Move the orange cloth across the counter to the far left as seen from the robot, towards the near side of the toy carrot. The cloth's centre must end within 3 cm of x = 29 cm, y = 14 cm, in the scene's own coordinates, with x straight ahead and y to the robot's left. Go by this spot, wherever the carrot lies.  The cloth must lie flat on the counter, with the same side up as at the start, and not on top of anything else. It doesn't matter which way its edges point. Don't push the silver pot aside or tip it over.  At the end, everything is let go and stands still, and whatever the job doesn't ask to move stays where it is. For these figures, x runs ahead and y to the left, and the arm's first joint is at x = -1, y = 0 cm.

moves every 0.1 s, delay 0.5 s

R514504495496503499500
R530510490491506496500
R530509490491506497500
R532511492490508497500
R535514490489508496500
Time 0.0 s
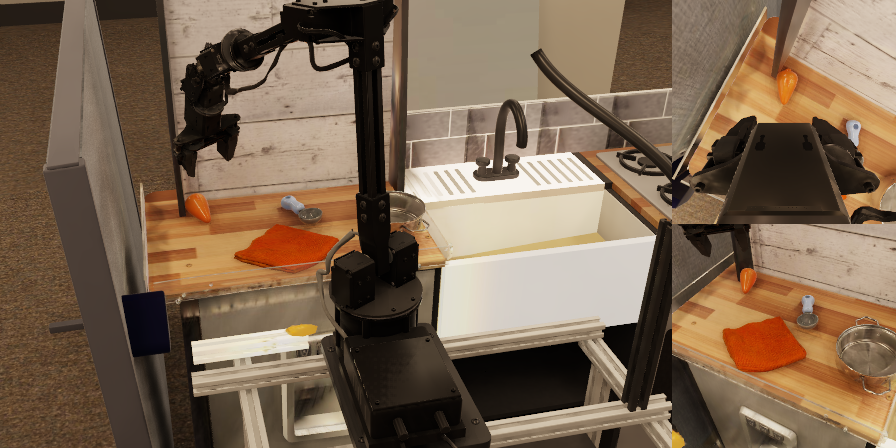C530 R454620504483592534425510435050

R531513491491507497500
R529516491491508497500
R528518492490508497500
R526519492490507497500
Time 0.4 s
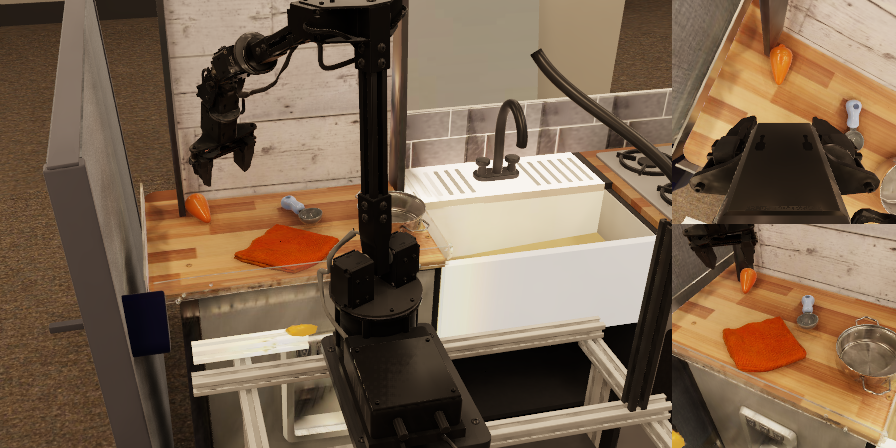C530 R462623500487596526422506438050

R517511495494505498500
R512513495494504498500
R511516496494504498500
R511516496494504498500
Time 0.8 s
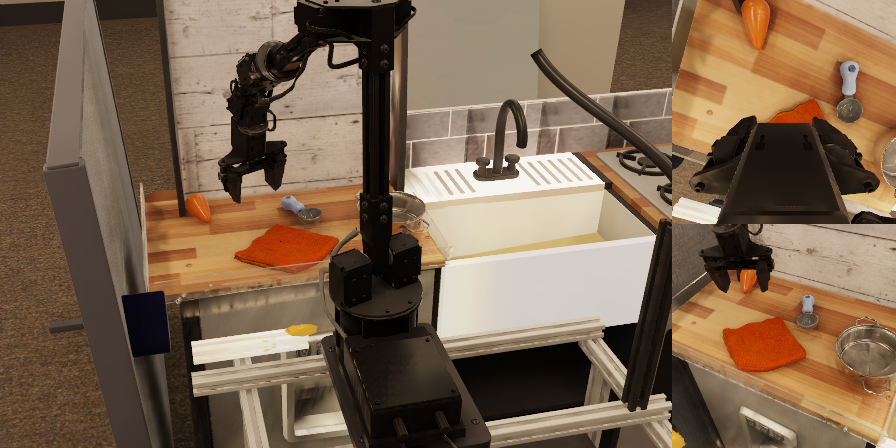C530 R472629497492598516417503444050

R510514496494504498500
R509511497495503499500
R508510497495503499500
R508510497496503498500
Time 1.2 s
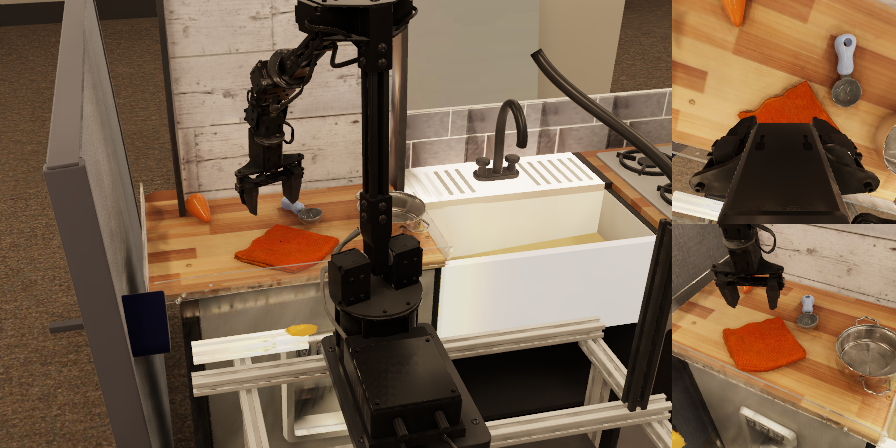C530 R476633495495599510415501447050

R508509497496503499500
R508509497496503499500
R506507498497503499500
R504504498498502499500
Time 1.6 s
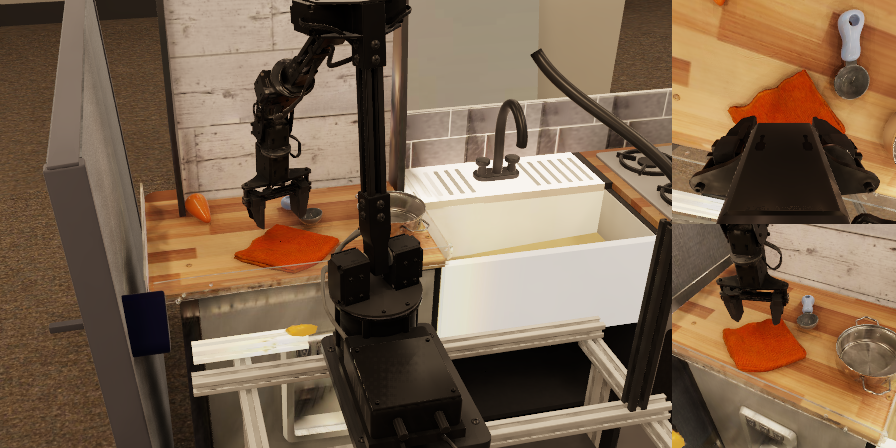C530 R478637495497600505414500449050

R504503499
R504503499
R504502499
R504502499
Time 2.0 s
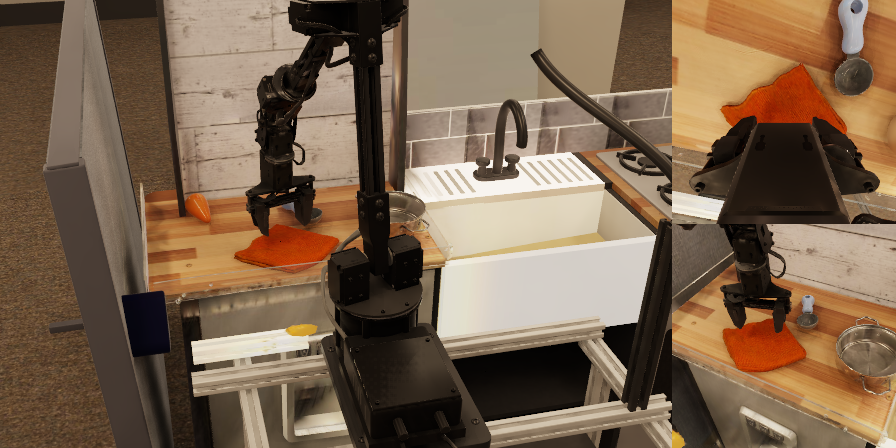C530 R480640494498600502413500451050

R504502499
R503501499
R502501499
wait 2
R500503500
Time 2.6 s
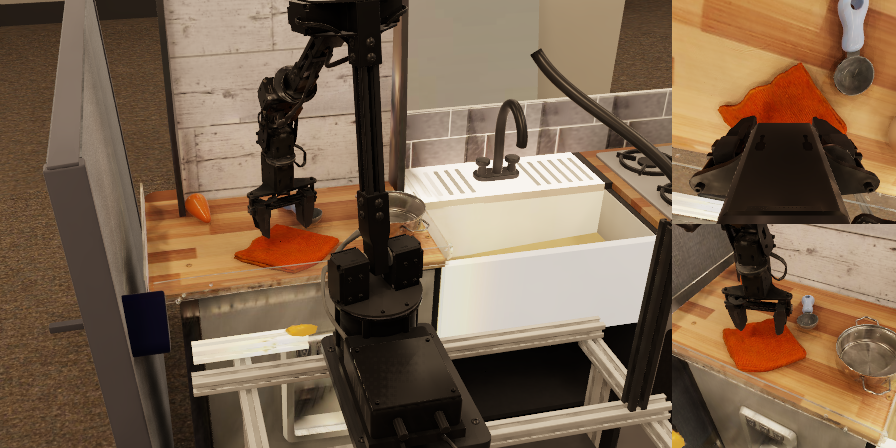C530 R480640494499600502413499451050

R500506500
R500508500
R500508500
R500508499
R500507499
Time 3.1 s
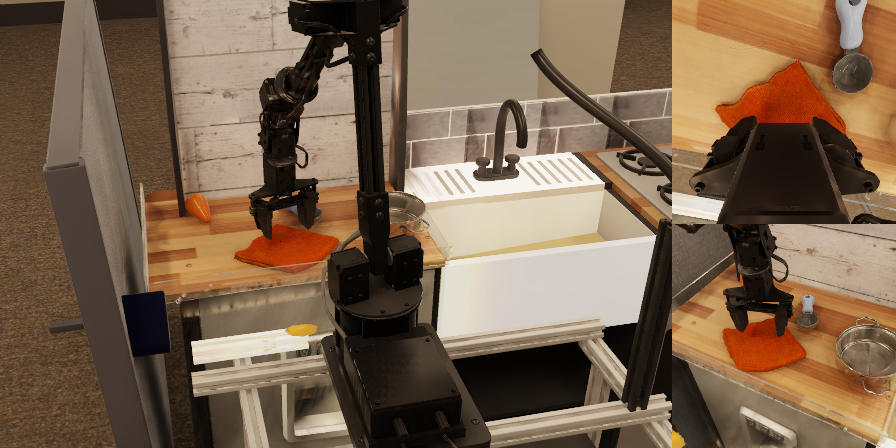C530 R481641494499600501412499452050

R499507500
R499508500
R499508500
R500508500
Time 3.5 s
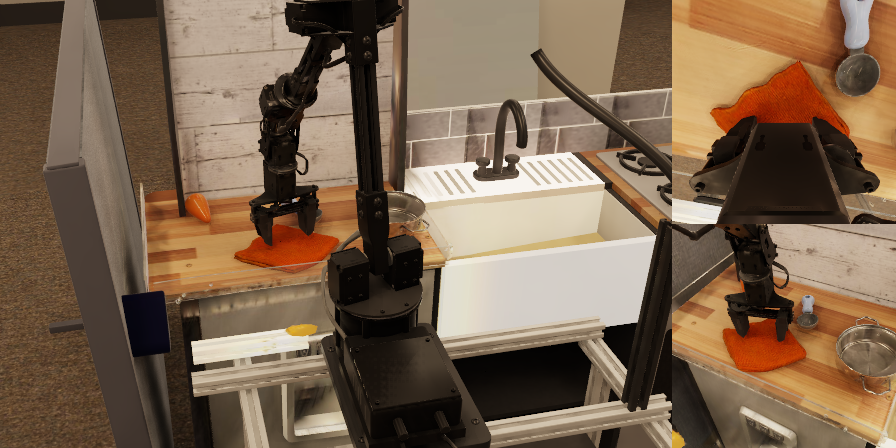C530 R481644494499600501412500452050

R500509500
R500500500
R500500500
R500503499
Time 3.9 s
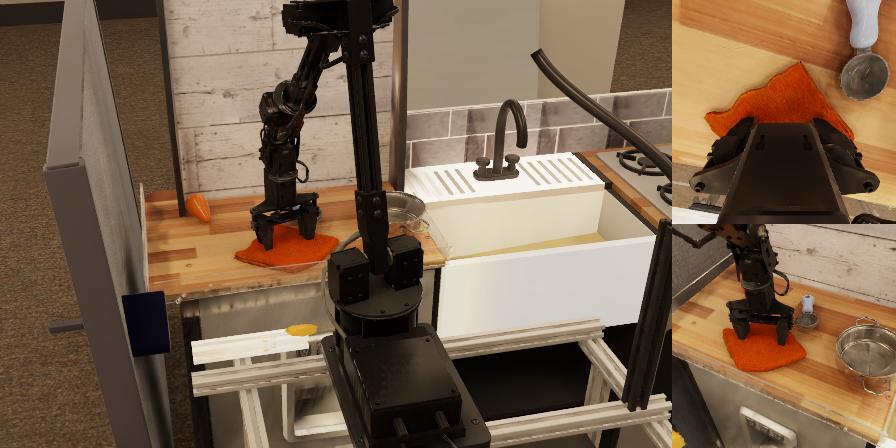C530 R481646494499600501412500452050

R500502500
R490502500500505500500
R479502501500510500500
R470502502500511500500
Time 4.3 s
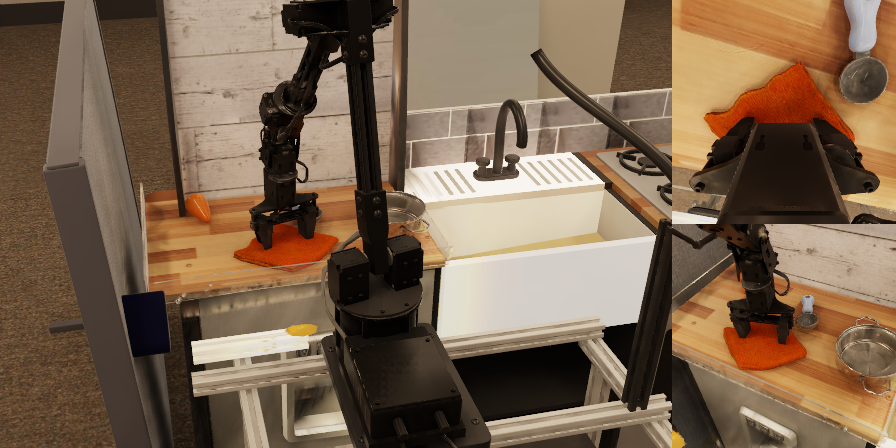C530 R480646495498600502412500452050

R462504500499508500500
R471503498
R475502497499502499500
R475502498499505500500
R475502499500503500500
R479502498500503500500
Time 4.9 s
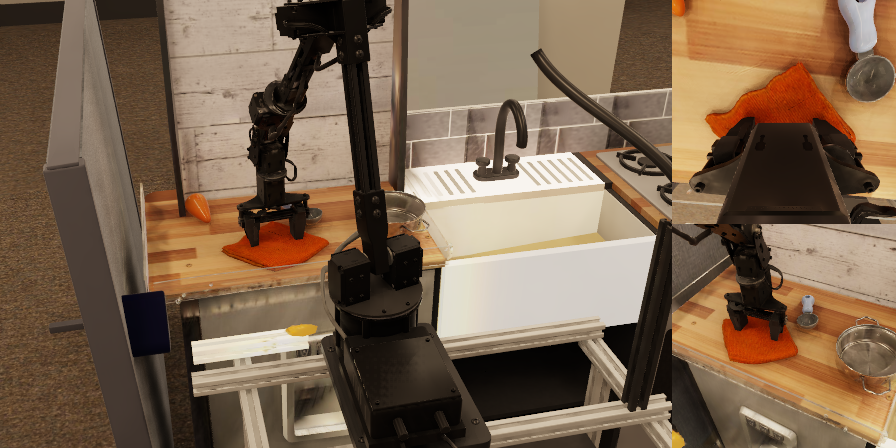C530 R473646496498600503405499470050

R485502498
R487502498499500500500
R487501498499502500500
R486502498500502500500
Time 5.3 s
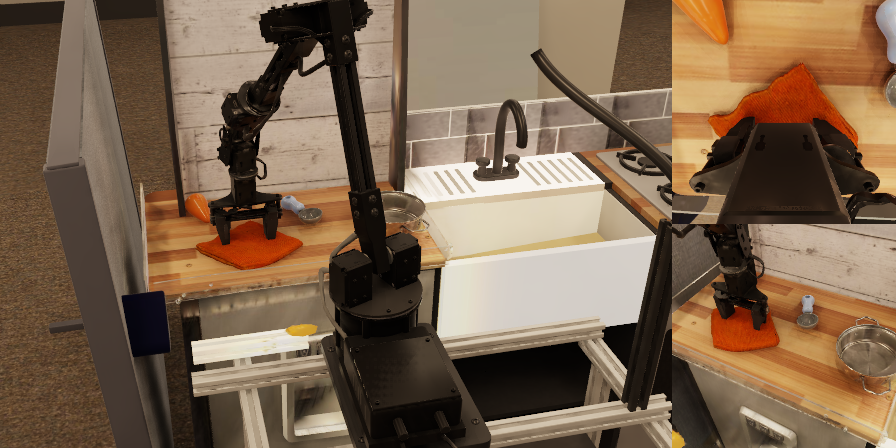C530 R465646496498600503403499477050

R486502498500502500500
R486502498500502500500
R486502498500501500500
R489502498500500500500
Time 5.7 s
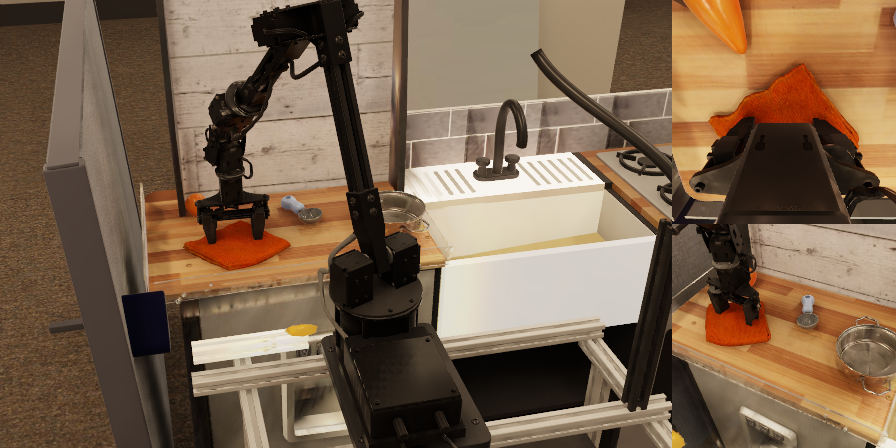C530 R462646496498600502402499481050

R492502498
R494502497
R494502497
R494501498
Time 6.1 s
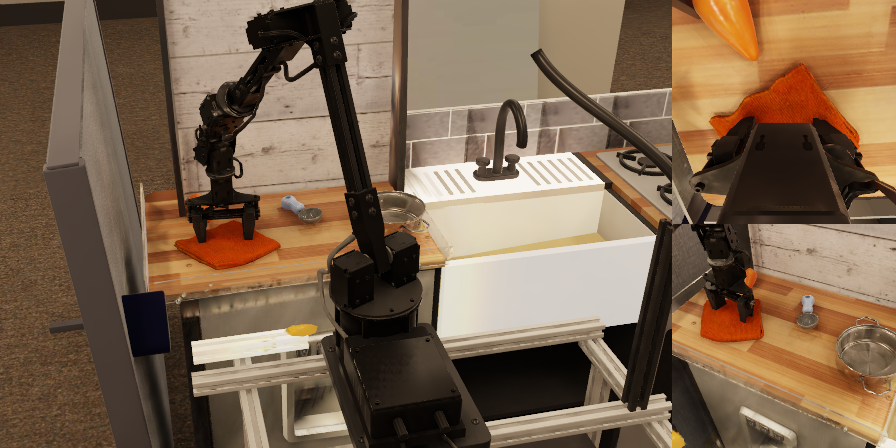C530 R459646497498600503401498486050

R500500500500500500500
R500500500
hold
hold
hold
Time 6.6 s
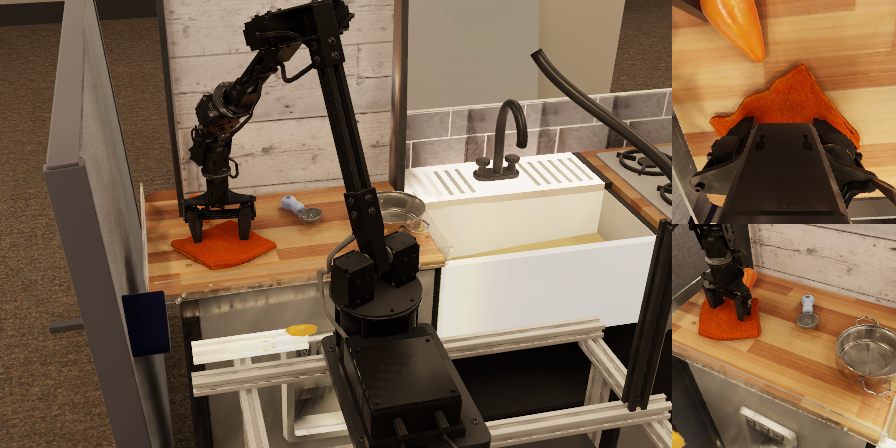C530 R457646497498600503401498486050

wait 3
R500487500
R500475500
R499457502
R497442504503500502500
R496459505504499503500
R497482504504499503500
R499493502
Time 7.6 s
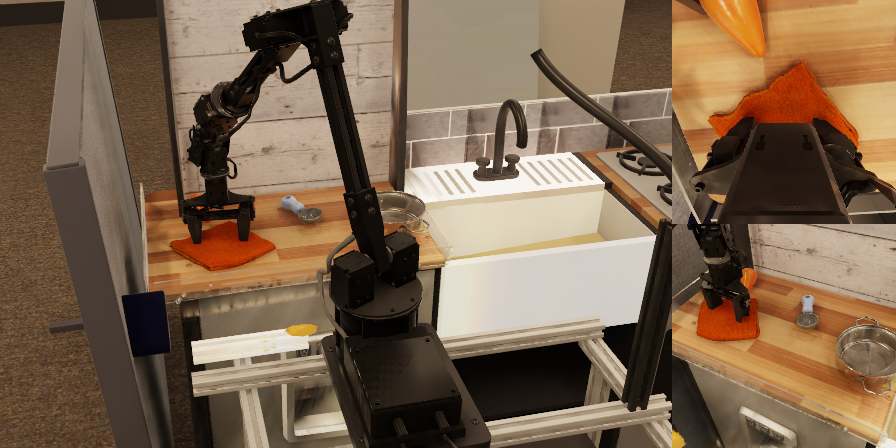C530 R459645495501600498401501486050

R499496502
R499496501
R500496501
R500497501
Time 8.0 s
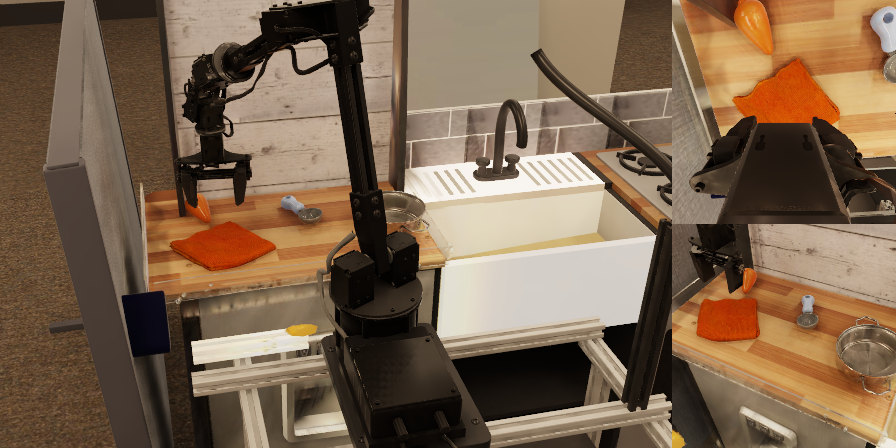C530 R457630496499600501401499487050

hold
R500498501
hold
hold
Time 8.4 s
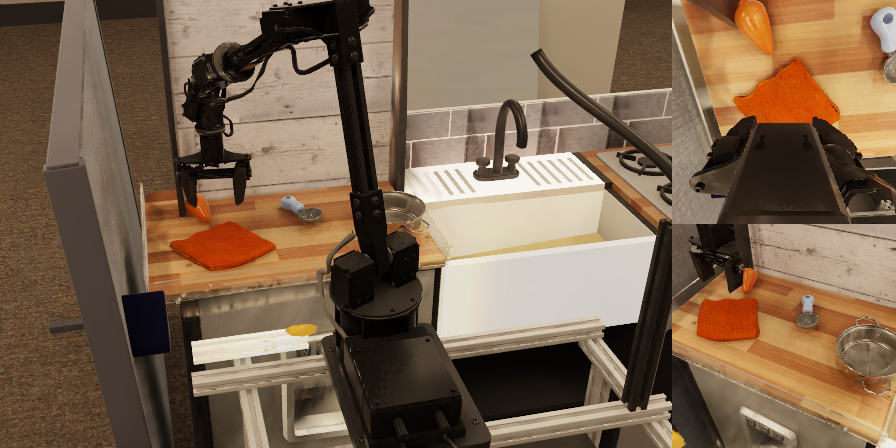C530 R457630496499600501401499487050

hold
hold
hold
hold
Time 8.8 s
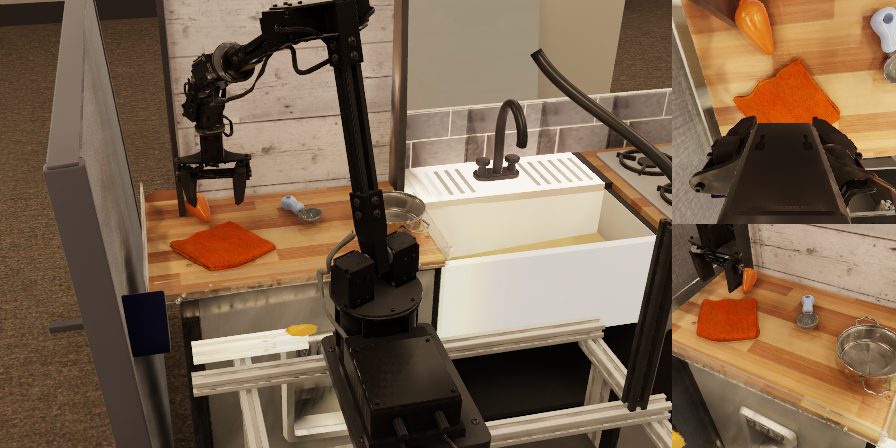C530 R457630496499600501401499487050

hold
hold
hold
hold
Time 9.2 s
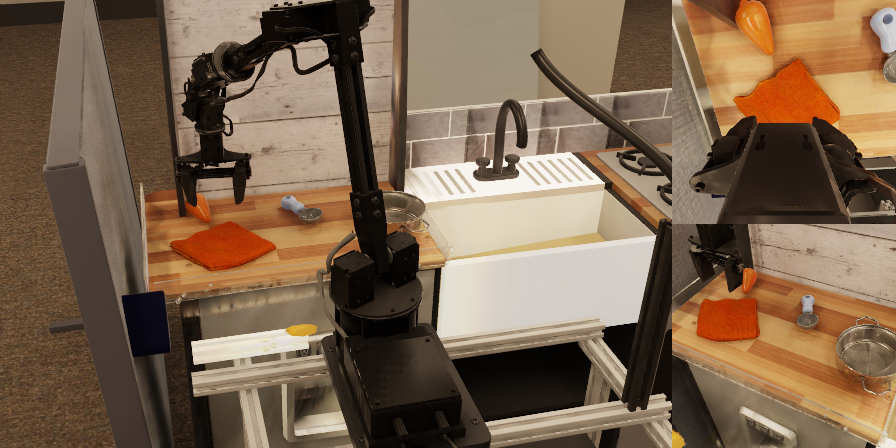C530 R457630496498600501401499487050

done
